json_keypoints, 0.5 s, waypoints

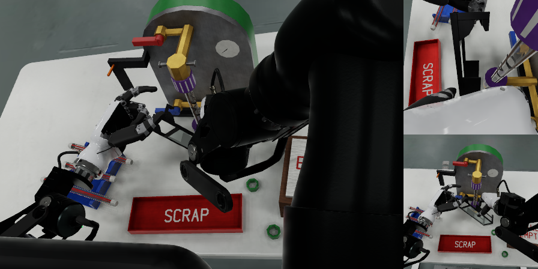R 397 -32 108, 0 61 -79, 100 -6 -4, 42, tips -42 120 189, -43 179 205, -49 122 151, -69 128 142, -89 134 133. L 415 44 199, 41 -84 36, 91 41 -7, 60, tips 37 83 198, 40 173 210, 44 111 154, 66 116 149, 87 119 142. Camera 6 -209 714, 53 25 -81, 13 -97 -22
{"right": {"points": [396.6, -104.9, 203.1, 366.1, -29.7, 109.4, 428.1, -33.4, 106.8], "thumb": [-42.2, 120.1, 189.4], "index": [-43.5, 179.3, 204.9], "middle": [-49.2, 121.9, 151.5], "ring": [-68.9, 127.9, 141.6], "little": [-88.6, 134.4, 132.5]}, "left": {"points": [366.0, 145.0, 155.9, 451.2, 60.8, 196.5, 378.5, 28.0, 202.2], "thumb": [36.8, 82.6, 197.9], "index": [39.8, 173.4, 209.7], "middle": [43.6, 111.2, 154.5], "ring": [65.5, 115.5, 148.5], "little": [86.9, 118.6, 142.1]}}

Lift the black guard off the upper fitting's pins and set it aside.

{"right": {"points": [396.6, -104.5, 202.8, 383.2, -30.3, 108.4, 411.1, -32.0, 107.2], "thumb": [-41.8, 125.1, 187.8], "index": [-44.9, 172.3, 205.1]}, "left": {"points": [366.0, 145.0, 156.1, 450.1, 60.3, 196.9, 379.5, 28.5, 202.4], "thumb": [36.8, 82.2, 197.9], "index": [39.8, 173.7, 209.7]}}
